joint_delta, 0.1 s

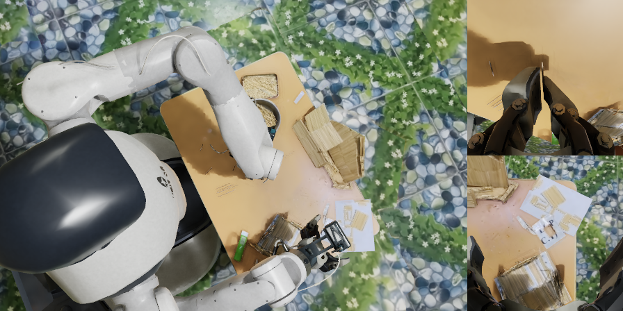R joints -99 -77 95 -126 -76 -4 66, 453 -254 169, 79 10 -60, 13 -99 0, 126. L joints 5 -89 35 -81 -144 37 37, 346 -6 35, 1 0 -100, 77 -64 1, 0. Camera 227 -128 1431, 5 14 -99, 92 -38 0

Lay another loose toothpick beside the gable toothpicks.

L487481513443632547425499
